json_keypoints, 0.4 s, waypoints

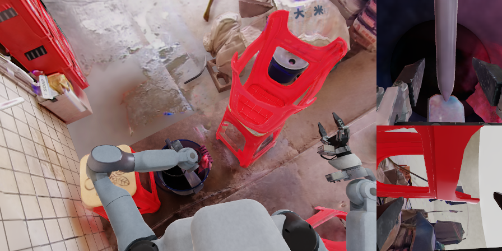R 352 -527 823, 100 4 0, 0 2 100, 101. L 401 69 389, 26 11 -96, 40 -91 1, 54. Camera 105 72 1637, 36 -7 -93, -18 -98 0
{"right": {"points": [232.1, -531.7, 822.3, 352.2, -527.7, 762.1, 351.7, -525.6, 883.2]}, "left": {"points": [369.9, 56.4, 504.7, 415.6, 35.3, 389.7, 385.7, 103.0, 389.2]}}

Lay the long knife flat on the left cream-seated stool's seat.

{"right": {"points": [231.3, -532.3, 822.7, 351.4, -528.3, 762.3, 351.0, -526.0, 883.5]}, "left": {"points": [377.3, 60.8, 476.8, 422.0, 41.5, 361.5, 393.2, 106.4, 361.3]}}
